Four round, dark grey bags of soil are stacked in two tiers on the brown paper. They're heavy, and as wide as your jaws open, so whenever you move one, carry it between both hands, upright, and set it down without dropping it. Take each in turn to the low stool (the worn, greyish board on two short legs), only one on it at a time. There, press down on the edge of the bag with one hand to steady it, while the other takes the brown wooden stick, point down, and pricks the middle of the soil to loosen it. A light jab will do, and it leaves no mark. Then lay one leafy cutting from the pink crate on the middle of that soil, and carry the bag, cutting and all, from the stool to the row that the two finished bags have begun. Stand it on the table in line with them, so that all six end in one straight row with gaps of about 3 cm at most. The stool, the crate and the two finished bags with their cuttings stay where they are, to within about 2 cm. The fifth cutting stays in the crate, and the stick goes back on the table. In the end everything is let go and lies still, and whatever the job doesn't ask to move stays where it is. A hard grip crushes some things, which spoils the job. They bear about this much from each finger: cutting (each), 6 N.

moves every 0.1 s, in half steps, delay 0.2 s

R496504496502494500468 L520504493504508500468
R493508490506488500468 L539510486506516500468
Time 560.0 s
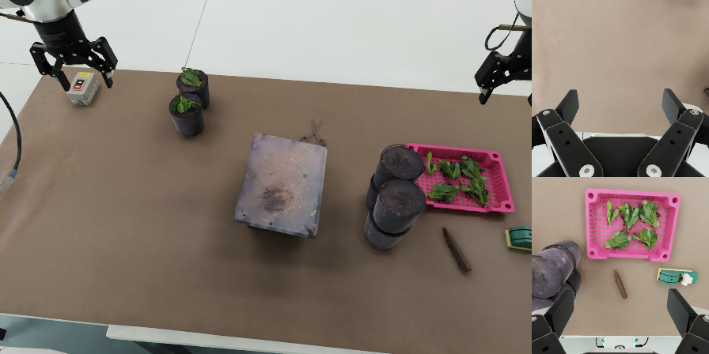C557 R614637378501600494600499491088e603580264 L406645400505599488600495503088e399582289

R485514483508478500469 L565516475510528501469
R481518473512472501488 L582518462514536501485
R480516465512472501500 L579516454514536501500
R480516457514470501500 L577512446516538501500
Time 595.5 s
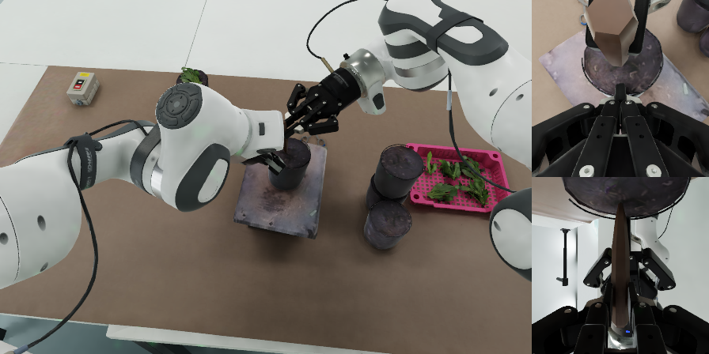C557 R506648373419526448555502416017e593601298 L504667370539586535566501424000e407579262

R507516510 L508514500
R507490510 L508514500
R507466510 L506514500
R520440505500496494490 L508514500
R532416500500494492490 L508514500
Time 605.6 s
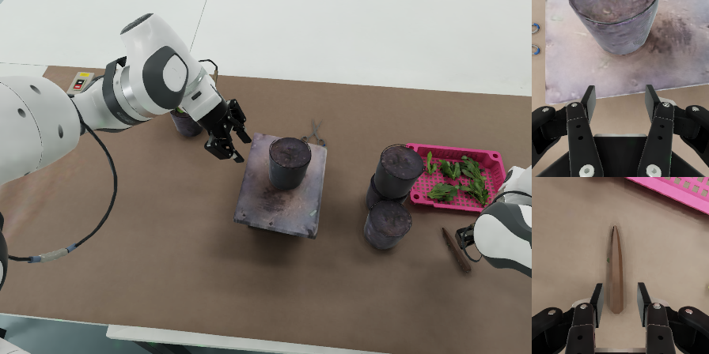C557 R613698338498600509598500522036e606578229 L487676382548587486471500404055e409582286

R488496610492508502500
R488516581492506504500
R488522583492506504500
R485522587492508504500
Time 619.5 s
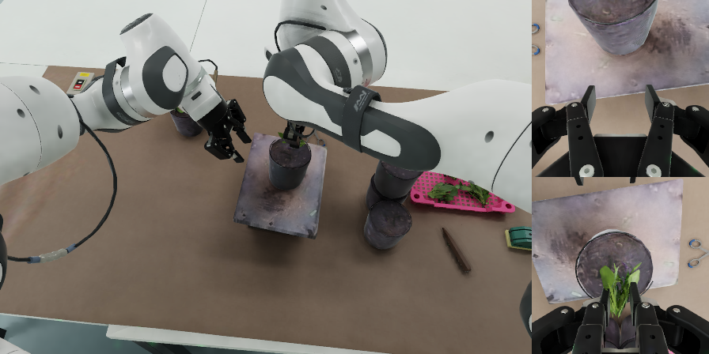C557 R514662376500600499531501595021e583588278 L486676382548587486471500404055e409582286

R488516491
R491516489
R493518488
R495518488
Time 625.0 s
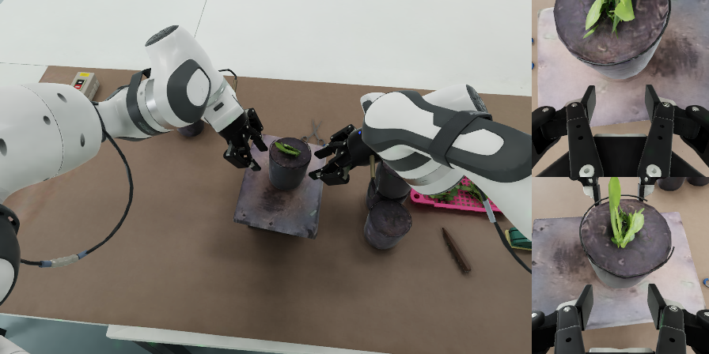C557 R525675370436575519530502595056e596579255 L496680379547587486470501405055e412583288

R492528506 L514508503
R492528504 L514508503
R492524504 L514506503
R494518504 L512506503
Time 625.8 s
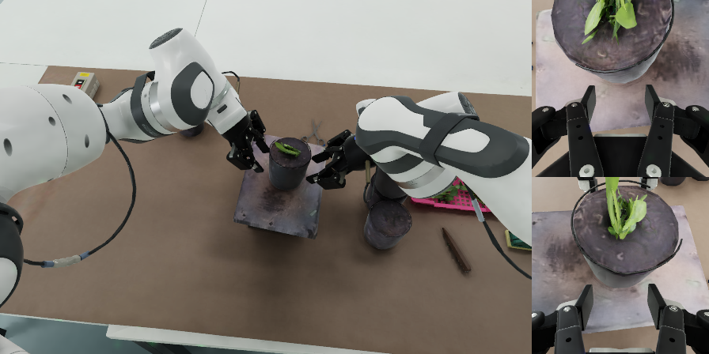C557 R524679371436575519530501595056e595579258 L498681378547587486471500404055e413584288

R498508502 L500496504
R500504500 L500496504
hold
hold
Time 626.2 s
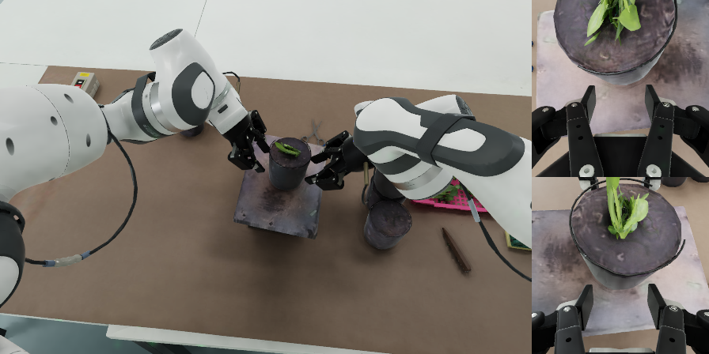C557 R523681371436575519529500596056e594579258 L498681379548587486471500404055e413584289

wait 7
R486496505 L514500493
R472496508 L529500488
R459496514 L539500486
R455500518 L543500488
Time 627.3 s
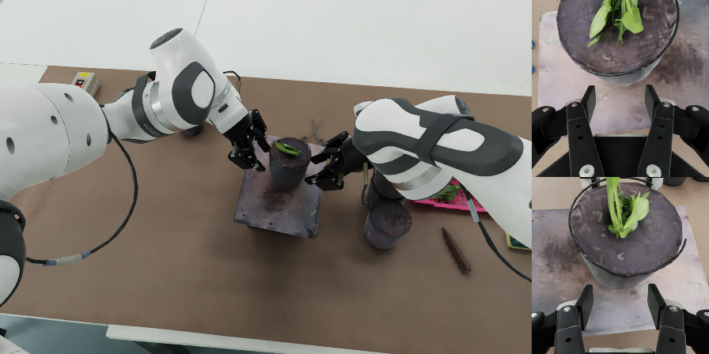C557 R522680371436574519529500596056e594580259 L499681378548587486471500404055e413584289

R455504520 L541500490
R447504521 L547502486
R447484517 L545482484
R449464511 L541464484
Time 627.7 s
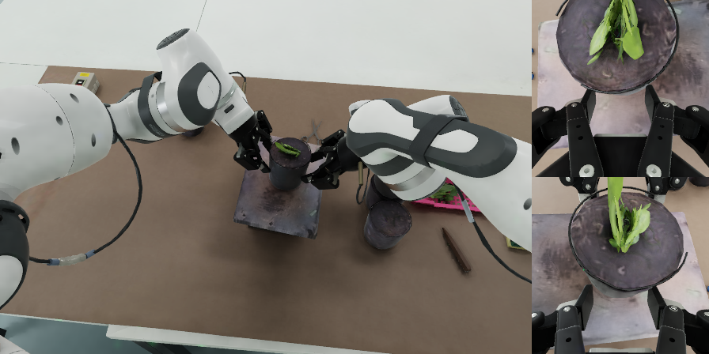C557 R520680372437575521529498596056e593580259 L502681378548586485471500404056e414584289

R441430511 L531430490
R433396516 L520398493
R407400523496498504500 L492402502
R384412528496498506500 L468414506
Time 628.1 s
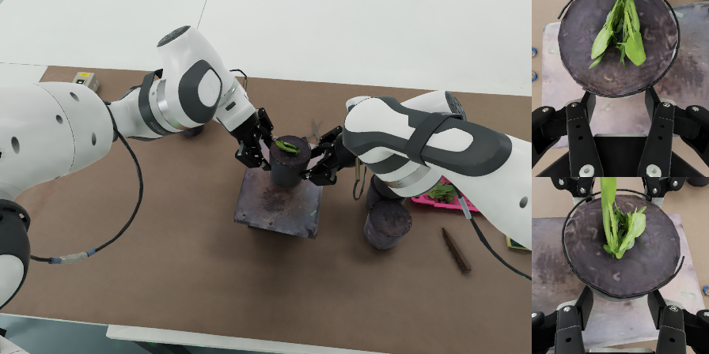C557 R520678374438575521530498595056e593580260 L502679379548586485471500404056e413584289

R368436533496496506500 L451436509
R384458526496496506500 L466458502
R380474532496496504500 L462472508
R376482537496496504500 L455480512
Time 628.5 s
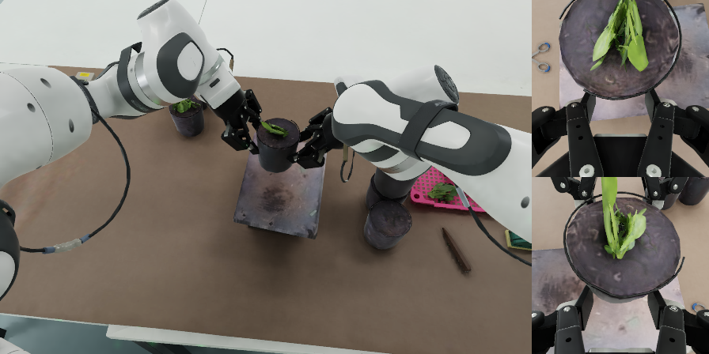C557 R510668379437575522531498595056e592581262 L493669384549586485472499404056e411583289

R364482543 L445480519
R380482536 L459478512
R376482539 L457476514
R376482539 L455476516
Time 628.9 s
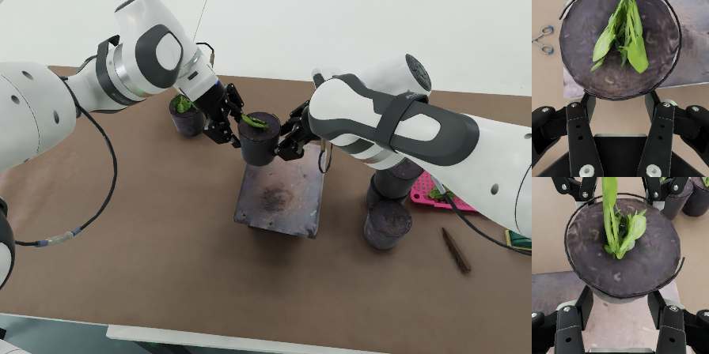C557 R501668383437575520529499596056e589583268 L484669388549586485473499404056e409583289

R367480545 L447476521
R384482536 L465476512
R380484540 L461478516
R379488544 L459480520502506502500
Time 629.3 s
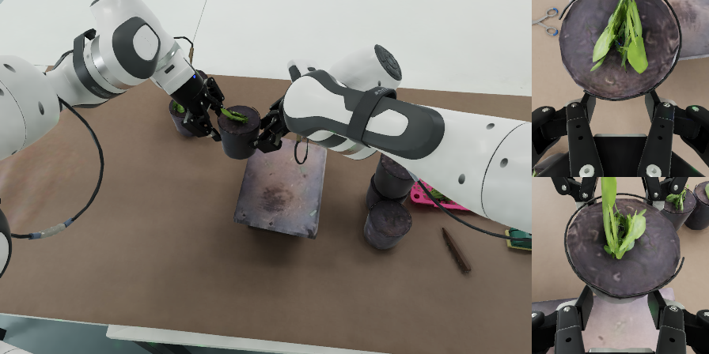C557 R489667388437575519529500596056e584587276 L472669393549586486473499404056e407583290

R390488538 L469482514500506502500
R381490544 L463484520500506502500
R377490546 L459484524500506502500
R394490538 L475484515500506502500
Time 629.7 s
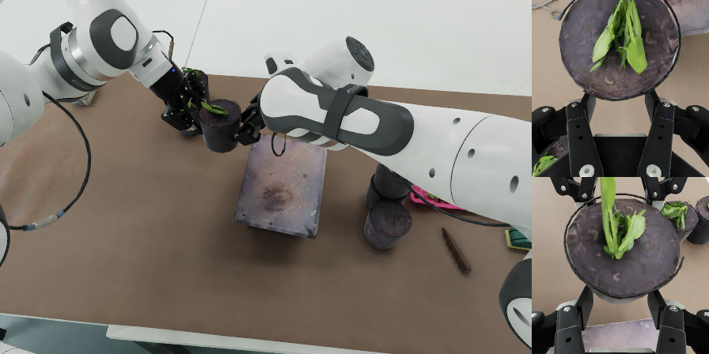C557 R479667392436575519528500596056e579592282 L462668398549586487474500404056e405584291

R390490540 L469484516500506502500
R384492542 L465484518500506502500
R400490533 L481484511500506502500
R390496536 L471488514498508502500
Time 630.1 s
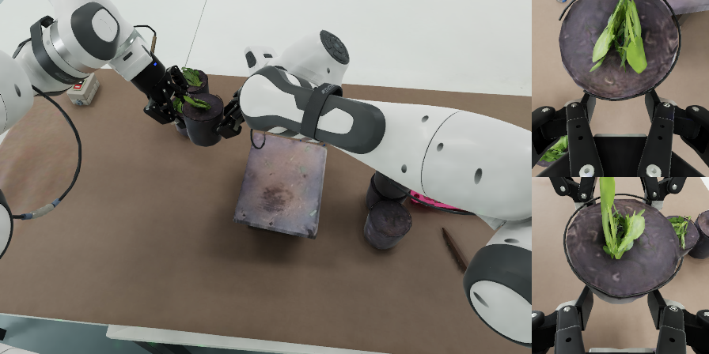C557 R470667397436575519528500596056e575597288 L453668402549586487474500403056e404585294

R384500540 L465492518498508502500
R400500533 L481492511498508502500
R396516534 L477508513498508502500
R394532534 L475524513498508502500
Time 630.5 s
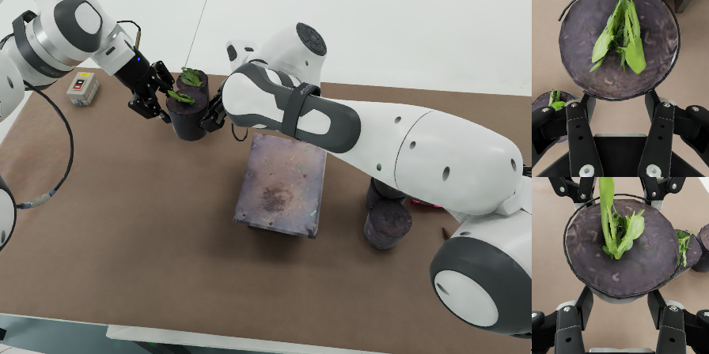C557 R461667401436575518528501596056e569605293 L444669406549586487474501403056e403586297

R408526527 L490518505498508502500
R417544524 L498536500498508502500
R427560518 L508550496498508502500
R437560515 L516552493498508502500
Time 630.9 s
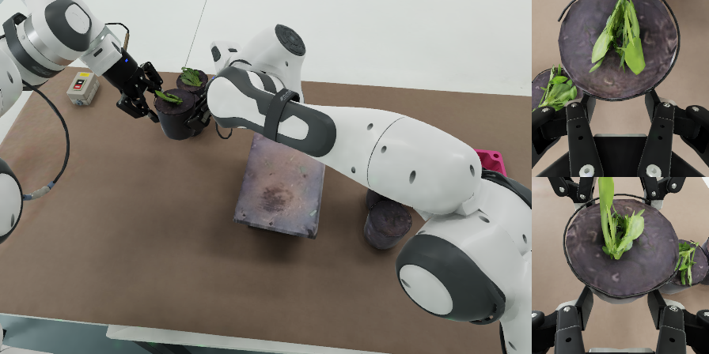C557 R453672405436575517528502596056e563614298 L436674410549586487474501403056e402588302

R445572511 L524564491500506500500
R449578509506504500500 L531570488
R452572505506502500500 L533564484
R456572502508502500500 L537564480
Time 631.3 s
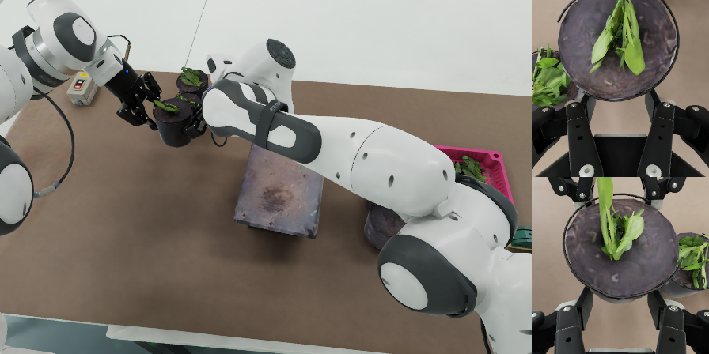C557 R450685408436575516529503596056e560623302 L432686413547587486473499404056e402591307

R458572502508500502500 L539564480
R460562504508500502500 L541554480
R462554504508500502500 L541546480500502494500
R462542504508500502500 L543536480500502494500
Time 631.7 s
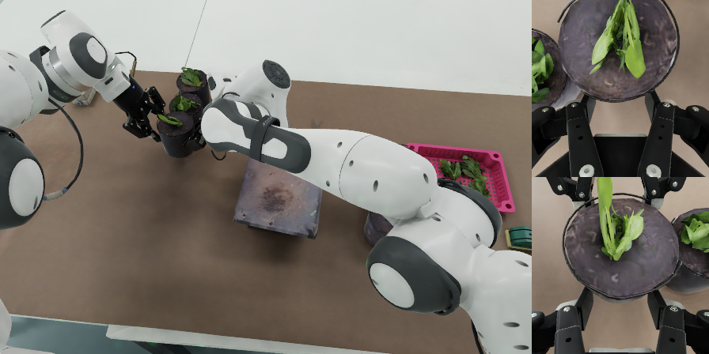C557 R449697408437576517529503596056e558628303 L432699413546588486472499404056e402594311

R462534506508500504500 L543526482500502494500
R474516503508498504500 L531510486500502494500
R486512495506498504500 L521502485
R496510492506498502500 L513502489
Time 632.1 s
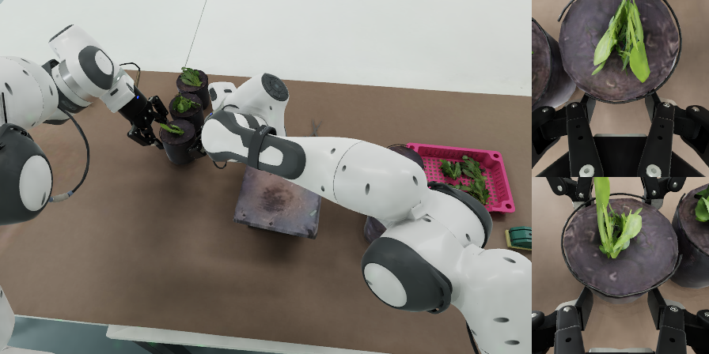C557 R449703409437576518530502595056e558631304 L431704414546588486472500404056e403596313

R505510488 L505502490
R511508485 L501500490
R515506483 L496500492
R519506481 L492500494
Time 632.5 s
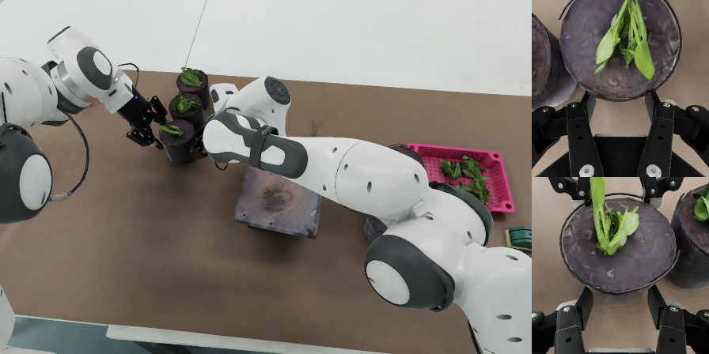C557 R449703409436574519529501596056e559630305 L431705414548587487473500404056e402596314

R521506479 L486500495
R521508477 L482500497
R517510473 L484500499
R511510473 L490500499
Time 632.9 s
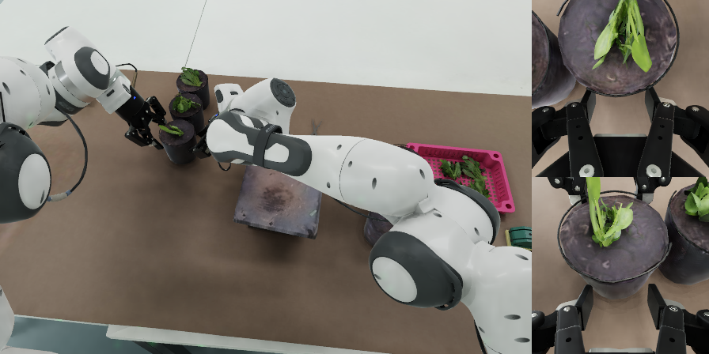C557 R451703410435574520530500595056e560628305 L430705414548587486472500404056e402596314

R505512474 L494500500
R501512476
R499512478
R499512480
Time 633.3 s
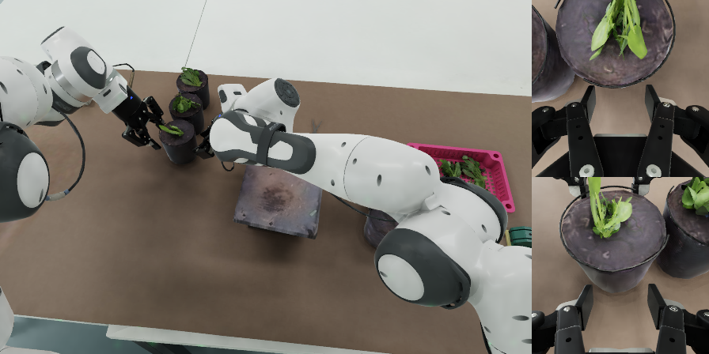C557 R453703409435574520530500595056e561626304 L429704414548586486472500404056e401596314

R501510482
R501506488
R500502494
hold
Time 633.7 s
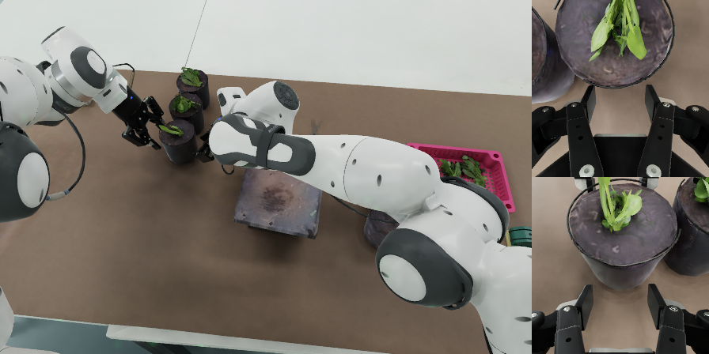C557 R453704407436574519529500596056e561625304 L429704414548586486472500404056e401596314

hold
hold
hold
hold
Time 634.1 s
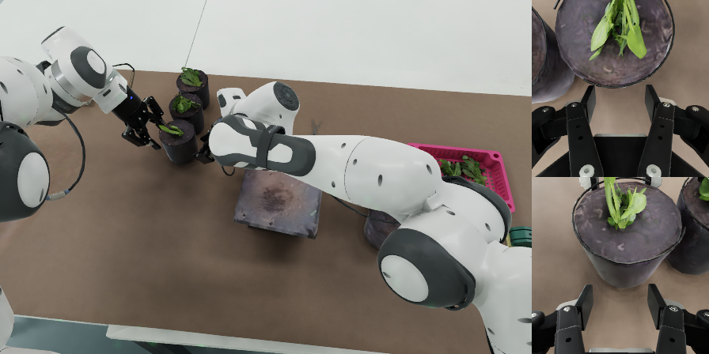C557 R453704406436575519529500596056e562624304 L428704414549586486471500404056e401597314

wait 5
R506478500 L494484502
R514454499 L490466503
R522412495 L482432505
R529376490 L474406505
R533356482494498496500 L476382501
R535348476490498493500 L478368495
